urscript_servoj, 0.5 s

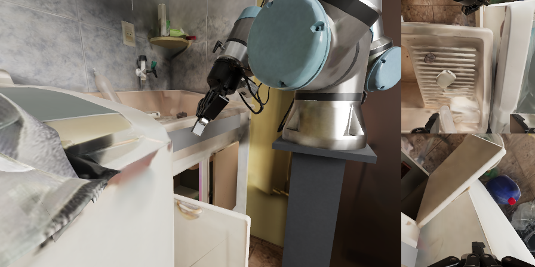R joints 137 -66 132 -188 -80 1, 239 321 578, 21 50 -84, -78 60 16, 0. L joints 72 -126 112 -102 -82 -17, 374 270 964, 45 0 -89, -1 100 0, 88. Camera -3 688 660, 53 -82 -20, -84 -54 0
servoj([2.3978, -1.1479, 2.3067, -3.2825, -1.3916, 0.0163]) # right
rq_move(255) # right
servoj([1.2586, -2.1971, 1.9633, -1.7864, -1.4254, -0.2885]) # left
rq_move(0) # left

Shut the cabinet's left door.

servoj([2.3992, -1.0560, 2.2884, -3.3244, -1.3187, -0.0338]) # right
rq_move(254) # right
